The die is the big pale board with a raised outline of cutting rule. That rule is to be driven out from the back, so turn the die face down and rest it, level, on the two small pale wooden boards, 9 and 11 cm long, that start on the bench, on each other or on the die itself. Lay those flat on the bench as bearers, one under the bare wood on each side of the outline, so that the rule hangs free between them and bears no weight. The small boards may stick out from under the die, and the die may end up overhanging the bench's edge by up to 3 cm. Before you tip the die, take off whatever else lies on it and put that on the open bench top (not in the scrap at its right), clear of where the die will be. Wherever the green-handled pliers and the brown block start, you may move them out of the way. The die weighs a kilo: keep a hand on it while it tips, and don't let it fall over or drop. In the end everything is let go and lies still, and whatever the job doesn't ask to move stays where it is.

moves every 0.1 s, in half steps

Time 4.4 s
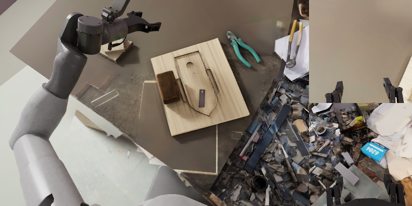C568 R656640248490558581599502511073e600618147 L477643381549558565579501439072e398630281

L504500484502518508500
L509502469503534517500
L503502466504540523500
L506502464504540523500e472430503
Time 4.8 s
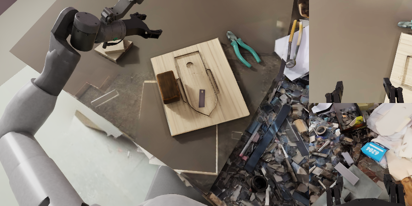C568 R656640248490558581599502511073e600618147 L479643375557563553561510422072e393621281

L505502465504540523500
L506502466504540523500
L507500465505540520500
L509498464504540519500
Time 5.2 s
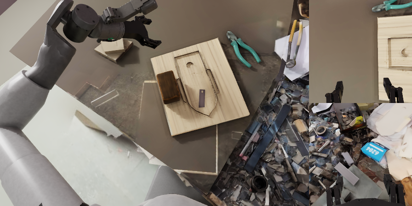C568 R656640248490558581599502511073e600618147 L481644367560571538533521408072e391613282

L509500464505540520500
L509500464505540520500
L513500462502542520500
L512498465502542520500
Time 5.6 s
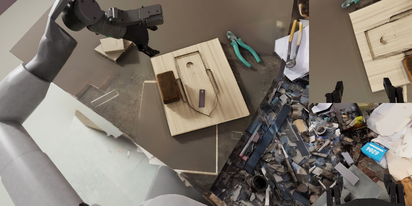C568 R656640248490558581599502511073e600618147 L482644359557579522501526403072e393609286

L512498465505542520500
L512498465505540520500
L513500462505540520500e517474520
L513500462505542520500e513448518
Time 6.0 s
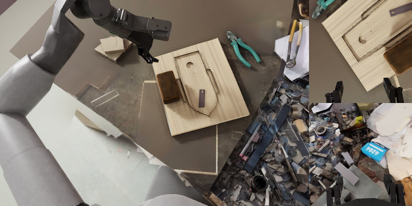C568 R656640248490558581599502511073e600618147 L484645351550586508468527409072e397605290

L509500464505542520500
L507498468505540520500
L506498466504540523500
L504498467505542525500
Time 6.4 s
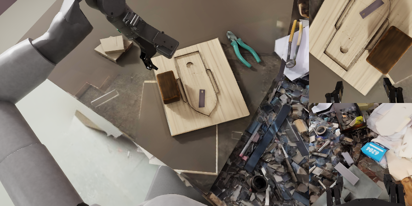C568 R656640248490558581599502511073e600618147 L486645343537593497439522424072e401591293

L504498467507542524500
L504498467506540522500
L505500465506540522500
L505502465506542522500
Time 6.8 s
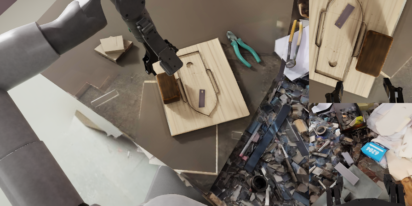C568 R656640248490558581599502511073e600618147 L488645336521597492417514447072e408576295

L506504464504542523500
L506504464504542523500
L505512469505536520500
L504520475505530516500
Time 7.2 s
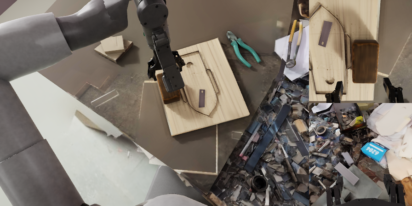C568 R656640248490558581599502511073e600618147 L489647330505600492404502472072e416566295

L500514484501516509500e524474497
L499506491499506503500e516478495
hold
hold
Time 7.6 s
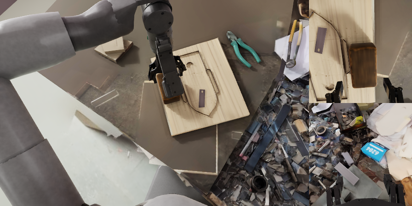C568 R656640248490558581599502511073e600618147 L489648328502600492403500477072e419563295

hold
hold
L500506500516498504500
L499512498533498508500
L498514489537500511500
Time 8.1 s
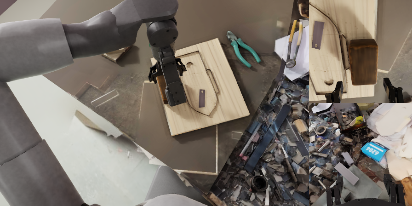C568 R656640248490558581599502511073e600618147 L489650329498600507403500475072e419561293

L497514490537500511500
L498514492523500507500
L499512491506502503500
L499530498
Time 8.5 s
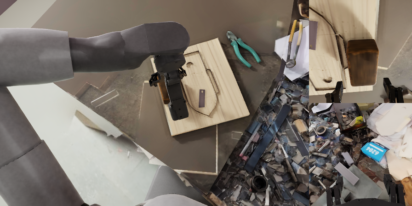C568 R656640248490558581599502511073e600618147 L489653328495598521403500475072e420559292

L500552500
L497554495
L497542495
L498530497
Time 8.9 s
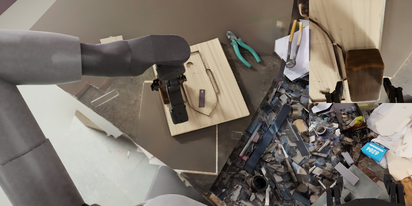C568 R656640248490558581599502511073e600618147 L489661328495598521403500475072e422561295

L497524499e495524512
L497512499498500501470e493520509
L500506496497498499470
L502500499499498498481
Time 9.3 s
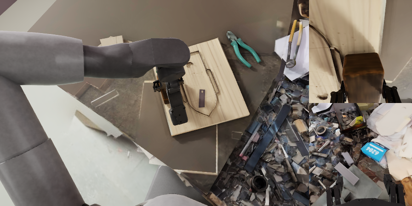C568 R656640248490558581599502511073e600618147 L489663327494598520403499475056e422564296

L502500499499498498487
L500500500500500500487
L500500500500500500487
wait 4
L497478515
L493454532
L488460570
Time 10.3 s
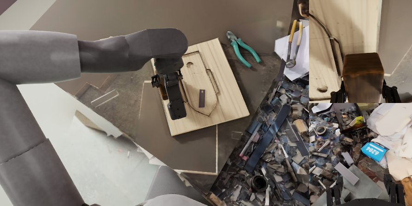C568 R656640248490558581599502511073e600618147 L488659332494598520403499476056e421564296

L483480596
L475496610
L475502615
L473506616e519534524
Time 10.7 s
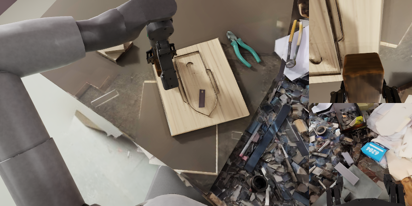C568 R656640248490558581599502511073e600618147 L483658353495598520403500476056e423567298

L473508616e523540528
L477508607
L480508600
L482510587
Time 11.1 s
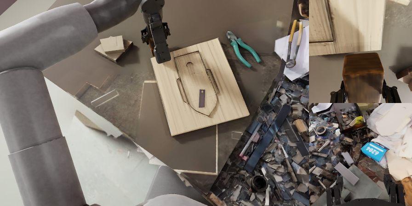C568 R656640248490558581599502511073e600618147 L479660374495598520403500476056e429574303

L482512580
L486514566
L489514555
L493518535
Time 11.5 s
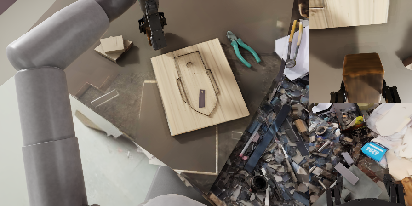C568 R656640248490558581599502511073e600618147 L476663386494598520403500475056e437579306

L497522518
L500522507
L501520502
L500514500e495516503
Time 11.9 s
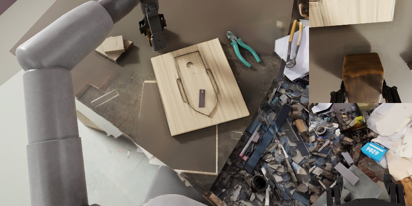C568 R656640248490558581599502511073e600618147 L476667387494598520403499475056e438582307

L500508500e495514503
L503504501499500498516
L501500502500500500516
L500498500500500500513
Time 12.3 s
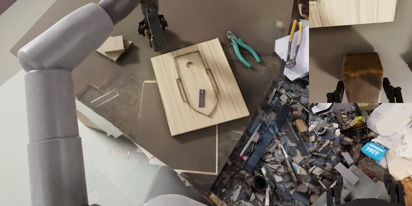C568 R656640248490558581599502511073e600618147 L475668387494598520403500475070e438584307

hold
hold
hold
hold
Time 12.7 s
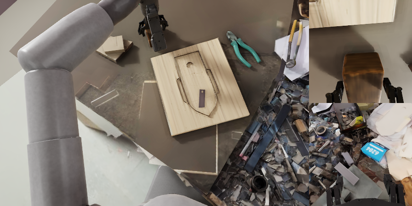C568 R656640248490558581599502511073e600618147 L476668387494598520403500475071e438584307

hold
hold
hold
hold
L500466500
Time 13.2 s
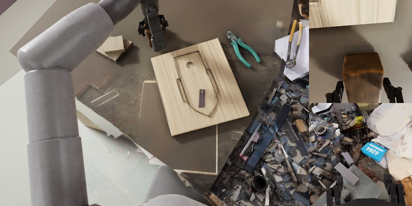C568 R656640248490558581599502511073e600618147 L475667387494598520403499475071e437583307

L500432500
L518424480502504499500
L533438453502508499500
L550466424502514499500
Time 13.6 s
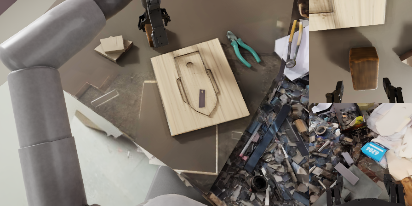C568 R656640248490558581599502511073e600618147 L480655381495598520402499478071e434576305

L558482410502516499500
L562498396502518499500
L562502393503518501500e486462480
L567508389503520501462e500464484
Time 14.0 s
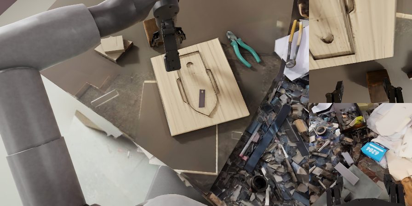C568 R656640248490558581599502511073e600618147 L492654360498597522401500489066e429569301

L565512390501520502462
L562514393501520502474
L562514396500518500493
L559514403502518499500
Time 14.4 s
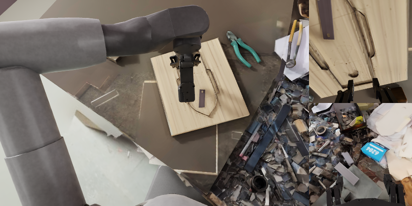C568 R656640248490558581599502511073e600618147 L504657339500597523400500500034e432565300

L555514409502516499500e536476495
L550514419501516502500e543474493
L542512429501514502500
L532520444500510500500
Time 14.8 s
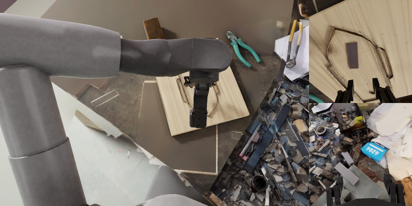C568 R656640248490558581599502511073e600618147 L513660324502597524400500510034e438562299

L527526456502508499500
L515518477
L506508490e512494497
Le507492496
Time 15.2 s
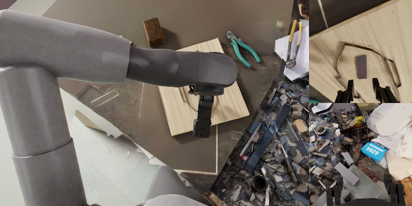C568 R656640248490558581599502511073e600618147 L516662320503597524401500512034e441562299

hold
hold
hold
L501514502
L499528503
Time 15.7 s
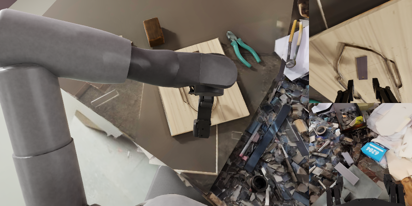C568 R656640248490558581599502511073e600618147 L516664320503597524401500513034e442562299

L497530502
L498524501
L501518502
L501514502
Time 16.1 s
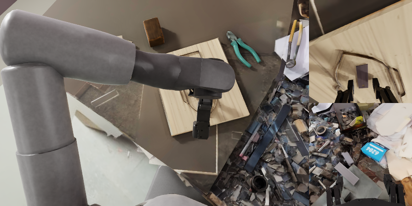C568 R656640248490558581599502511073e600618147 L516668320503597524401500513034e443564301

L499510503500500500491
L498512501500500500491
L497512499498500501477
L499510498498500501482
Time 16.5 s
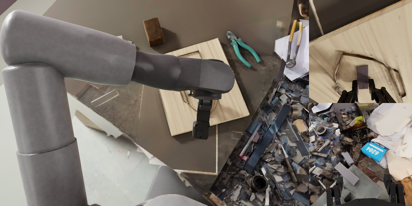C568 R656640248490558581599502511073e600618147 L516669320503597525401500513019e443564301

L497504499498498501489e501510506
L497502499498498501492
L496502498498500501492
L497502499500500500492
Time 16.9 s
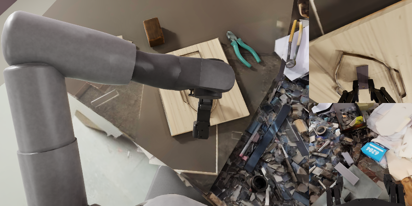C568 R656640248490558581599502511073e600618147 L516669320503597524401500513018e443565301

L497502499
L497502499
hold
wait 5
L498470501
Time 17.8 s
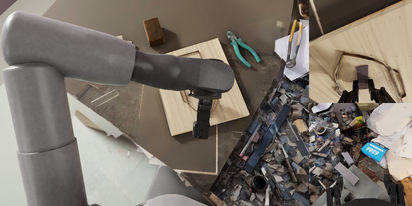C568 R656640248490558581599502511073e600618147 L515668320503597524401500512018e442565301

L498436504
L499434545
L493454583
L485478609
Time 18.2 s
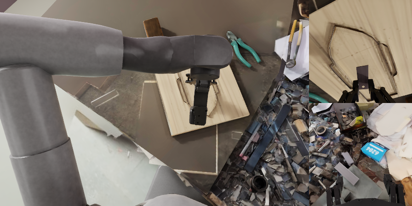C568 R656640248490558581599502511073e600618147 L514659330503597524401500513018e439563300

L483492617
L479504622
L479508626
L480512623
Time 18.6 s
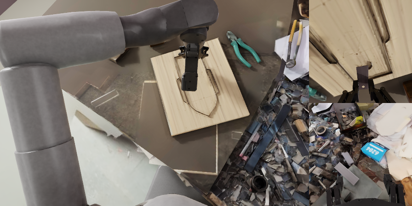C568 R656640248490558581599502511073e600618147 L510660354503597524401500513018e440568302

L482514620
L482514611
L482514603e531558521
L486514590e535560519
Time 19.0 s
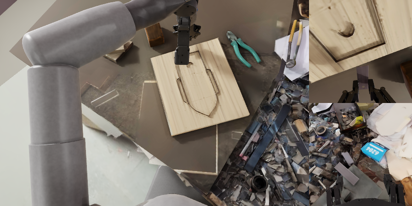C568 R656640248490558581599502511073e600618147 L505663375502597524401499513018e446577306

L490518578
L495516566
L493518560
L497520539
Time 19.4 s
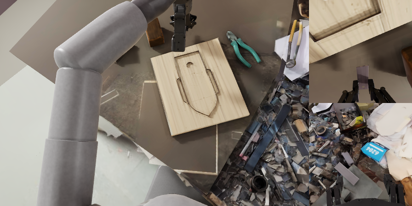C568 R656640248490558581599502511073e600618147 L504667387503597524401500513018e454586308

L499524522
L501522509
L500520504
L501512502
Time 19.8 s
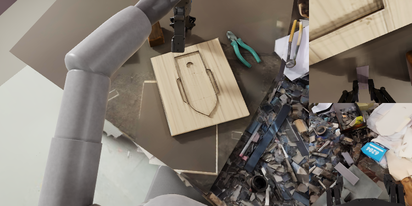C568 R656640248490558581599502511073e600618147 L503671389503597524401500512018e457590308

L501508502
L502502503500500500514
L501500502500500500513
L504496502502500499509
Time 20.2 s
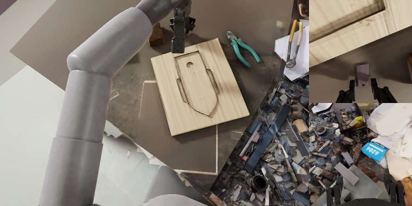C568 R656640248490558581599502511073e600618147 L503673389503597524401500512029e458591308

L503496501
L502494503
L500496504
L501496502
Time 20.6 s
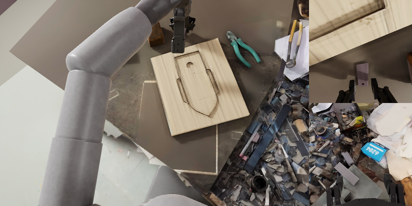C568 R656640248490558581599502511073e600618147 L503672389503597524401500512029e457590308

hold
hold
hold
hold
L500474484496496500500
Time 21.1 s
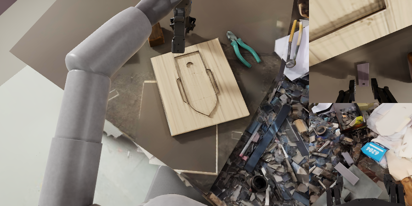C568 R656640248490558581599502511073e600618147 L503672388503597524401500512029e456589308

L499450466493494500500
L499450436487490498500
L496466407481488500500
L497478388477486500500
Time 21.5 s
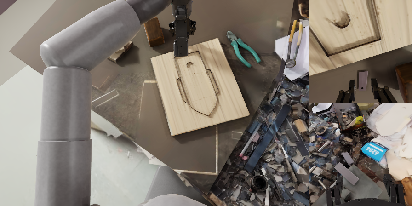C568 R656640248490558581599502511073e600618147 L502664374501599513400501503029e448581307

L496480384476484498500
L494484380476484498506
L494486380477484500506e459452482
L495488385478484499505e467454480
